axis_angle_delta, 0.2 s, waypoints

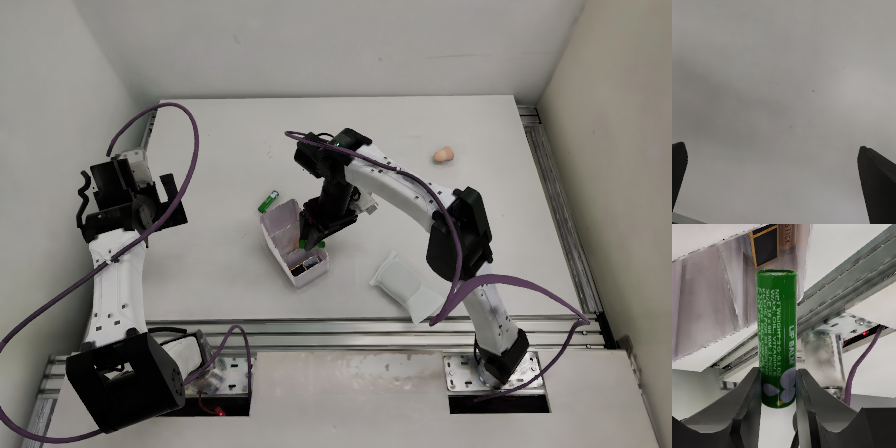R 242 81 150, -21 23 -95, -83 -55 5, 18. L 280 402 188, 65 23 -73, 30 -95 -3, 90. Camera -175 21 939, 50 0 -86, -1 -100 -1

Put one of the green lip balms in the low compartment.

right position: -0.7 0.5 1.6; rotation: 0.79 0.36 -0.50 4.1; gripper: 0.0
left position: 0.0 0.0 0.0
